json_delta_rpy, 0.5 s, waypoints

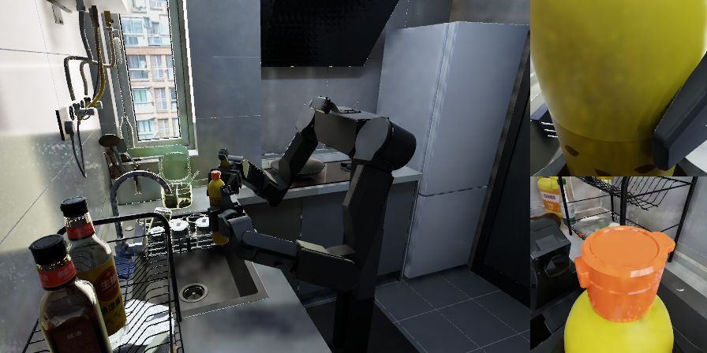R 550 -11 263, 55 79 -27, 82 -57 0, 51. L 549 -25 202, 18 -98 -9, -98 -18 0, 51. Base. Camera 687 893 649, -29 -89 -34, -95 31 0

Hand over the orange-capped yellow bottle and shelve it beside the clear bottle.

{"right": {"position": {"x": -0.1, "y": 0.3, "z": 0.1}, "rotation": {"roll": 0.0, "pitch": -0.1, "yaw": -0.1}, "grip": 0.85}, "left": {"position": {"x": -0.3, "y": 0.0, "z": 0.0}, "rotation": {"roll": -0.1, "pitch": 0.1, "yaw": 0.8}, "grip": 0.08}}
